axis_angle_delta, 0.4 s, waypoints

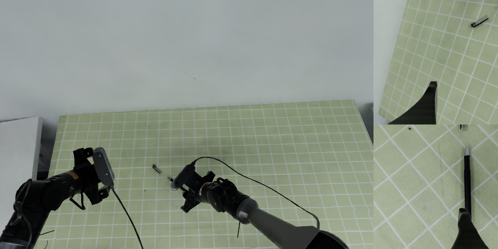R 290 -33 63, 30 37 -88, 76 -65 -1, 32. L 316 207 215, 51 -23 -83, -85 -31 -44, 85. Camera 74 -34 895, 48 0 -88, -4 -100 -2

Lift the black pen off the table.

right position: 0.4 0.7 -4.9; rotation: 0.25 -0.90 -0.36 0.3; gripper: 3.2
left position: 2.8 -2.0 -1.7; rotation: 0.38 0.33 -0.87 11.9; gripper: 8.0
